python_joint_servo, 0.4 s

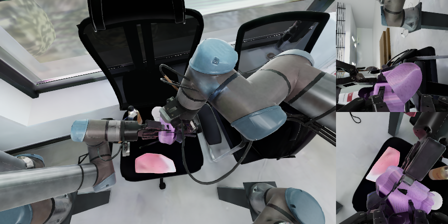R joints 127 -94 99 -101 -81 94, 283 -67 483, -1 17 -98, 83 56 9, 37. L joints 22 -73 132 -224 -107 -85, 273 -32 441, 7 -96 -26, -2 25 -97, 47. Camera 88 -30 950, 47 -2 -88, -3 -100 0
right.servo_j([2.224, -1.636, 1.720, -1.755, -1.419, 1.645])
right.gripper.move(0.037)
left.servo_j([0.385, -1.277, 2.312, -3.901, -1.875, -1.481])
left.gripper.move(0.047)

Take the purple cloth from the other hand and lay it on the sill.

right.gripper.move(0.000)
left.servo_j([0.385, -1.282, 2.311, -3.891, -1.873, -1.478])
left.gripper.move(0.000)
